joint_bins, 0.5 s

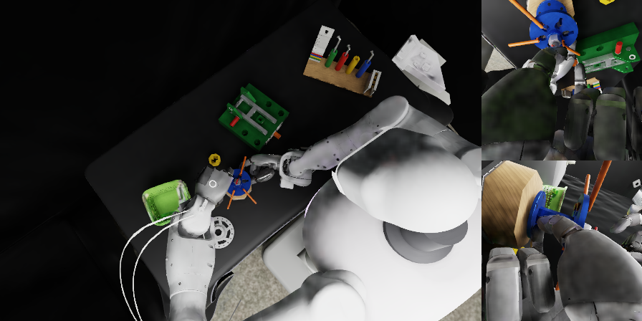R joints 58 -12 -19 73 -34 -37 6, 353 172 62, -8 94 -34, -88 10 47, 0, tips -36 -92 188, -35 -96 188, -22 -78 94, -2 -80 88, 17 -86 79. L joints 105 -78 -38 108 -125 -22 21, 372 222 190, 23 -19 -96, 63 -72 29, 20, tips -50 82 189, -49 111 190, -27 82 91, -7 83 86, 12 89 76. Camera 222 258 1208, 16 -11 -98, -59 -81 -1

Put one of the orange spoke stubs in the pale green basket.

128 128 128 128 128 128 128 0 128 128 128 128 128 128 128 128 128 128 128 128 128 128 128 141 157 103 131 129 120 128 55 128 128 128 128 128 128 128 128 128 128 128 128 128 128 128
